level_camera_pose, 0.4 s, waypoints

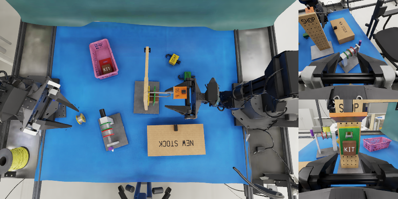R 79 641 127, -100 -4 2, 2 1 100, 50. L -229 522 47, 84 44 -33, -37 1 -93, 43. Camera 771, 1 98 19, 100 -1 0
R520660282400496502502501600050 L443631262584544467463501407043

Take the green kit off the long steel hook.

R520662282400497502502501600050 L443631261584544466463499407043
